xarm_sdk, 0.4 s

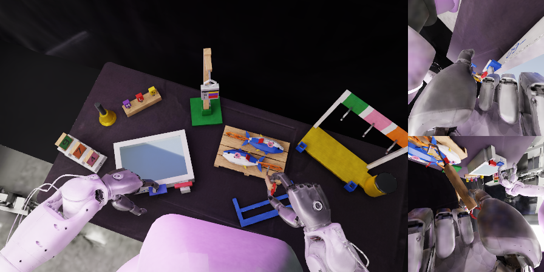R 373 -103 218, 36 65 -67, -89 1 -47, 17, tips -48 -81 193, -46 -107 194, -27 -77 97, -7 -80 91, 11 -88 81. L 253 233 79, -17 -45 -88, 99 -10 -14, 57, tips -55 62 196, -54 129 197, -27 77 97, -6 80 92, 12 87 83. Camera 179 28 1032, 32 10 -94, 28 -96 0
right.set_servo_cartesian([373.4, -102.7, 218.0, -145.3, 35.2, -68.8])
right.set_gripper_position(153)
right.move_thumb(-47.5, -80.9, 193.3)
right.move_index(-45.6, -107.0, 194.3)
right.move_middle(-27.1, -77.3, 96.5)
right.move_ring(-6.6, -80.0, 91.1)
right.move_little(11.0, -88.0, 80.9)
left.set_servo_cartesian([253.1, 232.9, 78.9, -171.1, 27.7, 88.6])
left.set_gripper_position(504)
left.move_thumb(-54.9, 62.1, 196.2)
left.move_index(-53.9, 129.0, 196.8)
left.move_middle(-27.3, 77.1, 97.1)
left.move_ring(-6.4, 80.2, 92.2)
left.move_little(12.0, 87.3, 83.1)

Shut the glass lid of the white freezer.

right.set_gripper_position(0)
right.move_thumb(-47.6, -80.4, 193.5)
right.move_index(-45.4, -106.7, 194.1)
left.set_servo_cartesian([255.1, 232.0, 106.1, -171.3, 27.6, 88.6])
left.set_gripper_position(524)
left.move_thumb(-54.8, 62.5, 196.2)
left.move_index(-53.6, 128.3, 196.8)
